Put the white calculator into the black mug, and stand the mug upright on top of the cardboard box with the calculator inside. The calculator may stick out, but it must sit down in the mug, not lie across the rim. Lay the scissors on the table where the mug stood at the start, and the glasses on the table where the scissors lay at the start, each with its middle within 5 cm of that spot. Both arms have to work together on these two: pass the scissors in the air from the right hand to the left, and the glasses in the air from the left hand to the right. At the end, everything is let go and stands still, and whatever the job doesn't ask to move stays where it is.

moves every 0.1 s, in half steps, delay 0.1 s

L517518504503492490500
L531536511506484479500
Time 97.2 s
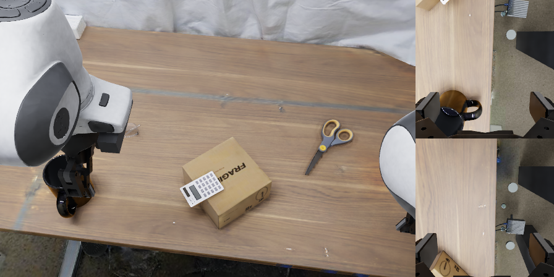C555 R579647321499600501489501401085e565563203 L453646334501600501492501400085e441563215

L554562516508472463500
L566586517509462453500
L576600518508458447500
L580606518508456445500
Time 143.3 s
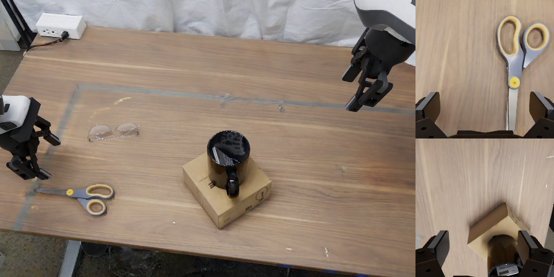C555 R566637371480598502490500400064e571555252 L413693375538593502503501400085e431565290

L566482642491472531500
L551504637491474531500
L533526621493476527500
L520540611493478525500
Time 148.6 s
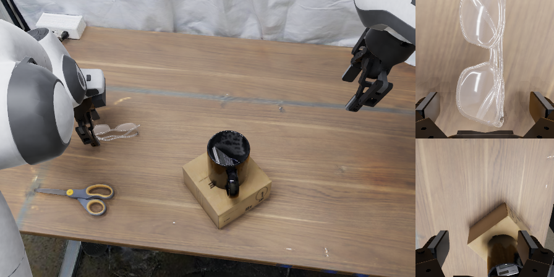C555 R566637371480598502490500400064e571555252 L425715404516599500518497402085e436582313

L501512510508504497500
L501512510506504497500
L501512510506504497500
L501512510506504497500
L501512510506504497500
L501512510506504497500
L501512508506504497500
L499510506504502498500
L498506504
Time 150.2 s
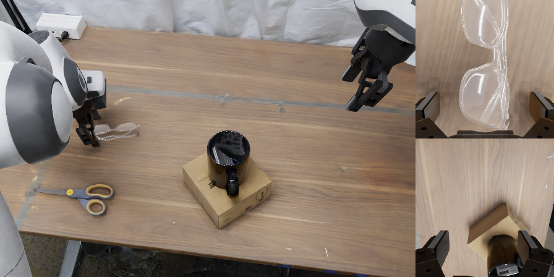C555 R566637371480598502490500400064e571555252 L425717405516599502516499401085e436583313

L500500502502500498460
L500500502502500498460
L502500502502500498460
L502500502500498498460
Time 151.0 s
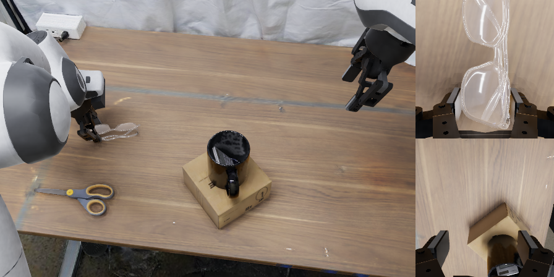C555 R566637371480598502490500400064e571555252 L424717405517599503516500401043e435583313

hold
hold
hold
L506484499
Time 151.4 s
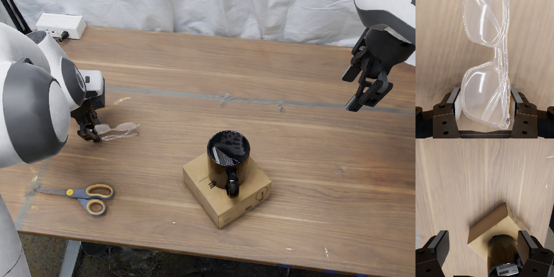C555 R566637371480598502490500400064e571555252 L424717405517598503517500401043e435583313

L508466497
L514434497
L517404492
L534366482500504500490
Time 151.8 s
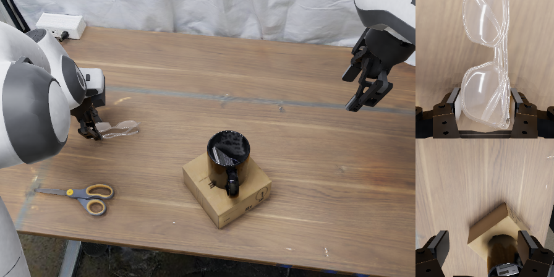C555 R566637371480598502490500400064e571555252 L425714406517598504516501401043e435582312

L550342475502506502490
L574332462502506504490
L595334446503508506490
L613348431501508508490
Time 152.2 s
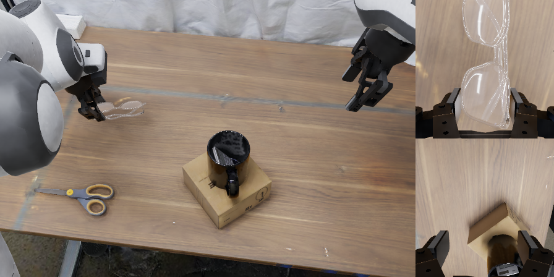C555 R566637371480598502490500400064e571555252 L432695409520598507512505401043e438573304

L621362425501508508490
L628378422501506508490
L628390420503506510490
L632406419503506510490
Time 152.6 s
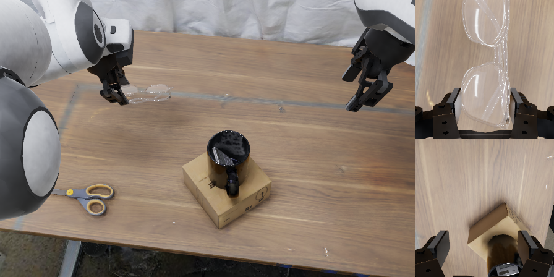C555 R566637371480598502490500400064e571555252 L453674404521597510506509401043e444564290

L636416421503506510490
R487496511497502508521 L640430421503506510490
R476494523492502515521 L641442423503506512490
R456492539487504526519 L637458425503506512490
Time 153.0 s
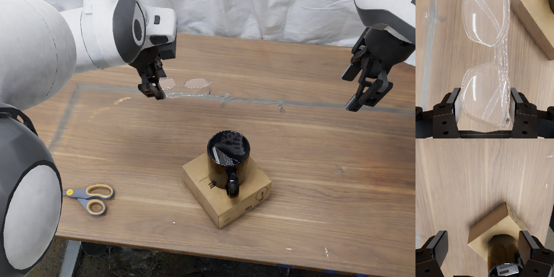C555 R565637372479598502490500400073e571556253 L477662398521597512501513401043e448560280

R445492552481504532506 L633470429505504512490
R438500559478502537500 L622482437505502510490
R438506561478502537500 L611490444507502509490
R443518550481502532500 L591496452509502509490
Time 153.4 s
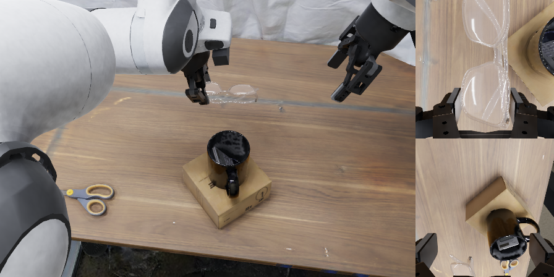C555 R556635378462592493489488401085e570558263 L504657389522597513494514401043e452558275

R450526540485502526500 L580498457509500509490
R462530522490502517500 L562500463507498509490
R469528507493500511500 L553500468507498509490
R474520499497500506500 L540500476507498509490
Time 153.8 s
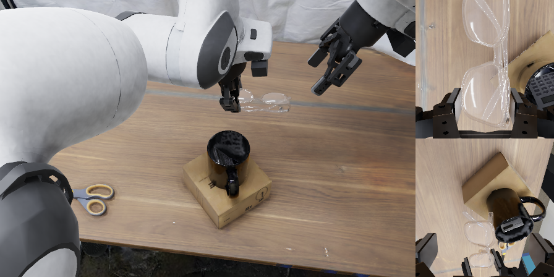C555 R550640383454588488490481402085e570562273 L516657385521597514492517402043e455558274

R475514495 L530502483507498507490
R479506496 L513504489505496508490
R483504496 L501504494505494508490
R488502497 L492506497503494508490
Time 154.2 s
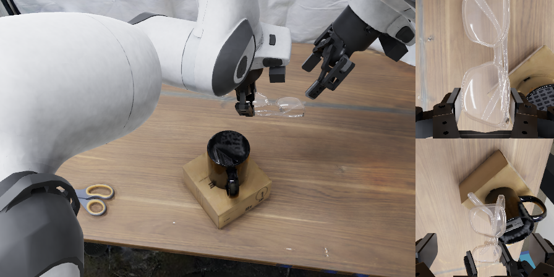C555 R548643383453587486491480403085e570562274 L522656382521596516490518402043e456558274

R490502497 L490506497503494508490
R490502497 L490504497503494508490
R490502497 L490504497503494508490
R490502497 L490504497503494508490
R492502497 L490504497503494508490
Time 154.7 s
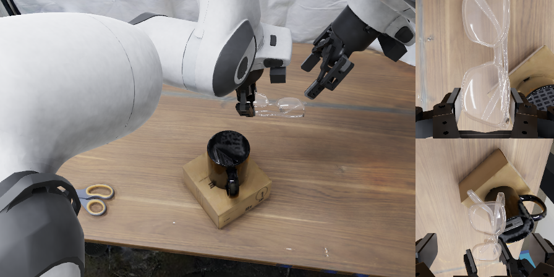C555 R548643383453587486491480403085e570562274 L522656382521597516490518402043e456558274

R494502497 L490504497503494508490
R497500494 L494504497503494506490
R499496494 L495502494
R502494496 L496502496
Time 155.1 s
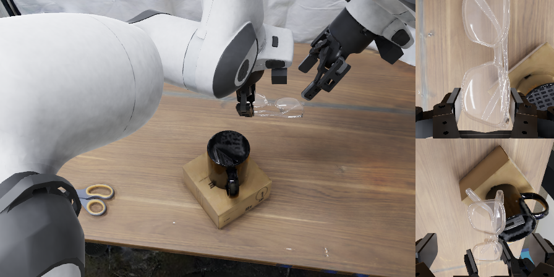C555 R547644383452587487490480403085e570562274 L522657382518597517491519402043e456558274

R502492496 L494502497
R502492496 L492502499
R502492496 L492502499
R502492496 L492500499
R502494496 L492500499
R502494496 L492500499
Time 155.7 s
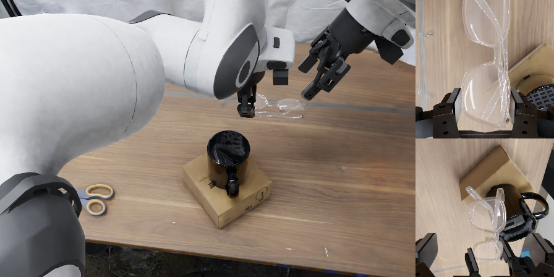C555 R547644383452587487490480403085e570562274 L522657382518597517492519402043e456558274

R502496496 L492500499
R502498496 L492500499
R502500496 L494500499
R502502496 L496500496
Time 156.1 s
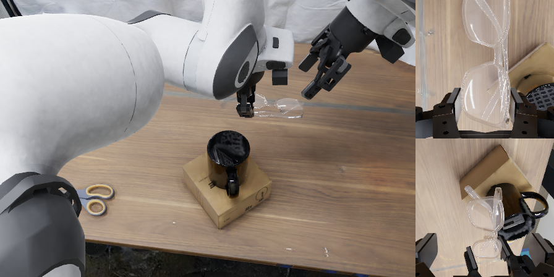C555 R547643383452587487490480402085e570562274 L522657382518597517492519402043e456558274

R502500496 L498498496
L498496496
L498496496
L498496496
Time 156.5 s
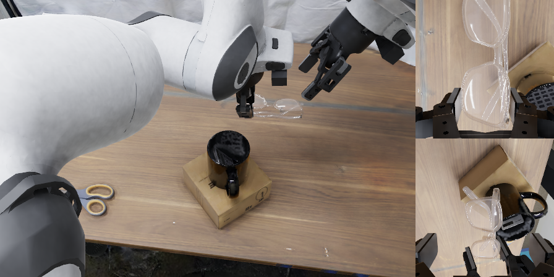C555 R547643382452587487490480402085e570562274 L522657382518597517492519402043e456558274

L498496496
L498496496
L498496496
R498520498500498502500 L498496496
R492538497 L498496496
R485552496500494504500 L498496498
R479560496501492506500
R476558499501492506500
R476554503500494504500
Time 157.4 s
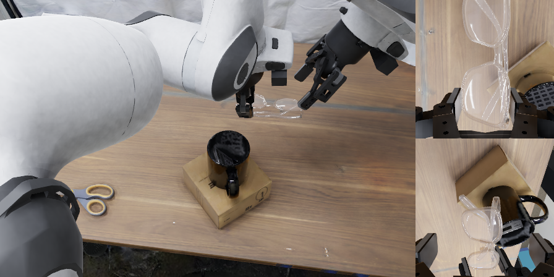C555 R544650380450586486493480402085e569562274 L521657382517597518492519402043e456558273

R479546506500494504500
R481538508
R487526509
R491518513
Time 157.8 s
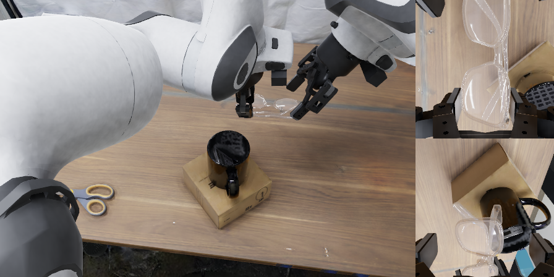C555 R542654379449585485495480402085e569562274 L521657382517597518492519402043e456558273

R495512513
R496510515
R496510515
R496510515
R496510515
R496510515
R497510512
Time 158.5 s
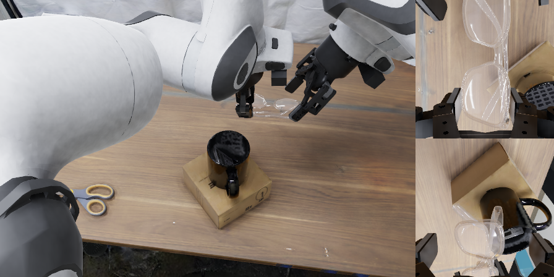C555 R542655379449585485496480402085e569562275 L521657382517597518492519402043e456558273

R497506512
R497502510
R497498510
R497496508
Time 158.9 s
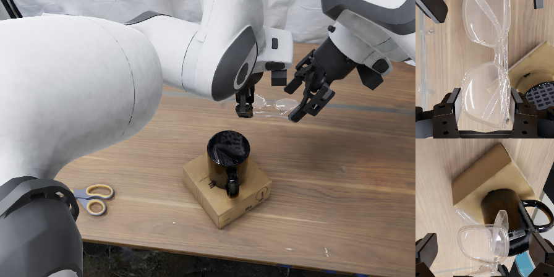C555 R542657380449585485496480402085e569563276 L521657382517597518492519402043e456558273

R497496508
R499498506
R499498506
R499498506
R499498506
R499498506
R499498506
R498498504
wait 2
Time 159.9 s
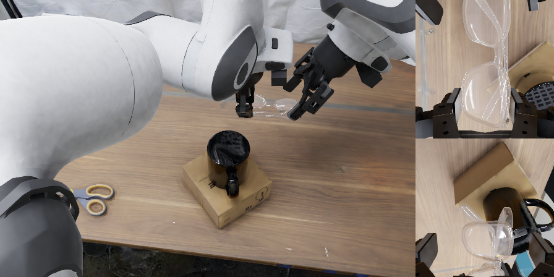C555 R541656381449585485496481402085e569563276 L521657382517597518492519402043e456558273

hold
hold
hold
hold
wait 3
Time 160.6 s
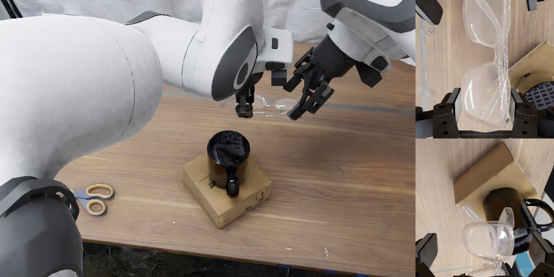C555 R541656381449585485496480402085e569563277 L521657382517597518492519402043e456558273

hold
R500500500500500500460
R500500500500500500460
R500500500500500500460
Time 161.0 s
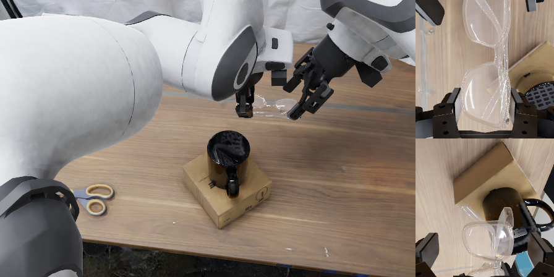C555 R541656381449585485497480402074e569563277 L521657382517597518492519402043e456558273

R500500500500500500460
R500500502500500500460
R502500504502502500460 L504500498
R502500504502502500460 L504500498
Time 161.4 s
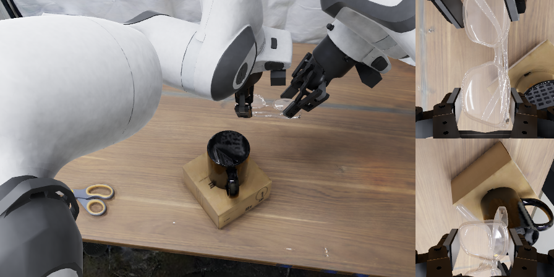C555 R541656380449584484497479402044e569563277 L521657382517597518493519402043e456558273

R502500504502502500460 L504500498
R502500504 L504500498
R502500504 L504500498
R502500504 L504500498
R502500504 L504500498
R502500504 L504500498
R502500504 L504500498
R502500504 L504500498
R500500504
R500500504
R500500504
R500500504
R500500504
R500500504
R500500504
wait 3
L502500498500502500533
L502500498500502500533
